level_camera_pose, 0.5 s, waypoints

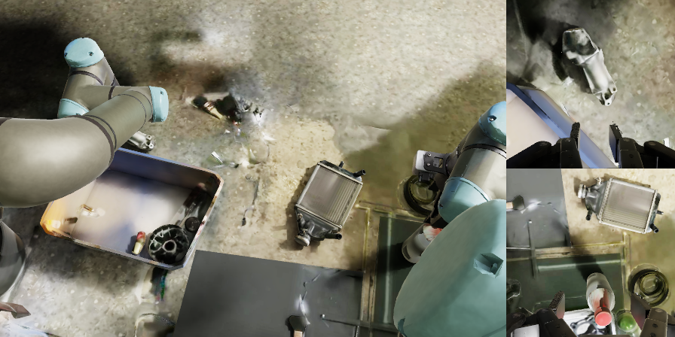R 375 859 344, -1 100 0, 26 0 97, 73. L -345 1045 640, 8 100 -1, 83 -6 55, 34. Camera 1219, 0 89 45, 100 0 0
R594715336499600500526500597073 L414761410508600499583494555034

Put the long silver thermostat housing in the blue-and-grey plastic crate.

R594715336499600500526500597072 L411773427508599511554487583034
